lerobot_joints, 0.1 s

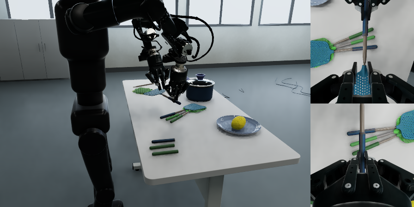R joints 99 -16 -44 70 -119 -3 41, 379 -129 114, -2 29 -96, 95 31 7, 12. L joints -104 4 28 -89 -117 27 -11, 343 -10 140, 19 -35 -92, -94 -34 -7, 23. Camera 69 -1220 509, 18 92 -35, 98 -19 0
{"right_j1.pos": 99.0, "right_j2.pos": -16.3, "right_j3.pos": -43.8, "right_j4.pos": 69.6, "right_j5.pos": -118.9, "right_j6.pos": -3.4, "right_j7.pos": 40.5, "right_grip.pos": 13, "left_j1.pos": -103.5, "left_j2.pos": 3.8, "left_j3.pos": 28.1, "left_j4.pos": -89.1, "left_j5.pos": -117.2, "left_j6.pos": 26.7, "left_j7.pos": -10.7, "left_grip.pos": 26}

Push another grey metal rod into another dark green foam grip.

{"right_j1.pos": 99.9, "right_j2.pos": -15.6, "right_j3.pos": -46.4, "right_j4.pos": 70.1, "right_j5.pos": -115.6, "right_j6.pos": -3.5, "right_j7.pos": 38.9, "right_grip.pos": 0, "left_j1.pos": -104.0, "left_j2.pos": 10.0, "left_j3.pos": 28.9, "left_j4.pos": -95.3, "left_j5.pos": -121.4, "left_j6.pos": 25.5, "left_j7.pos": -15.2, "left_grip.pos": 34}
